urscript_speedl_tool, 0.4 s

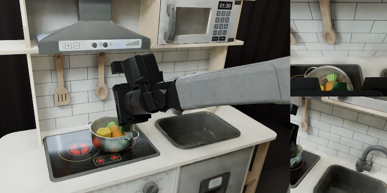R -38 332 594, -38 47 80, 90 0 43, 22. Camera 402, 2 39 92, 100 -6 0

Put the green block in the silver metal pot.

speedl(in_tool([0.070, -0.004, -0.037, 0.01, 0.10, 0.03]), a=5)
rq_move(126)
